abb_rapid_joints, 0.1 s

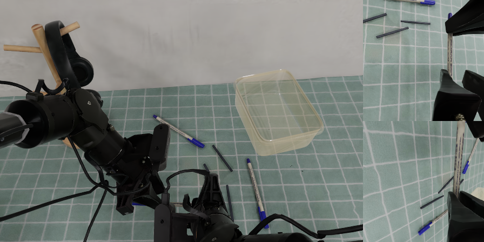R joints 71 108 -54 -64 36 35, 237 15 104, 59 8 -80, 81 -6 58, 8. L joints -19 105 -59 -36 59 96, 253 98 122, -23 -48 -85, -97 8 22, 25. Camera 35 38 641, 60 2 -80, -1 -100 -4
T_ROB_R: MoveAbsJ [70.7,107.6,-54.2,-64.0,36.4,34.8], vmax, fine, tool0;
T_ROB_R: g_MoveTo 7.7;
T_ROB_L: MoveAbsJ [-18.8,104.9,-59.4,-36.4,59.1,95.5], vmax, fine, tool0;
T_ROB_L: g_MoveTo 25.1;

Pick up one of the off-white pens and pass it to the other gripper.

T_ROB_R: g_MoveTo 0.0;
T_ROB_L: MoveAbsJ [-19.4,105.9,-58.2,-37.3,56.8,96.2], vmax, fine, tool0;
T_ROB_L: g_MoveTo 24.3;
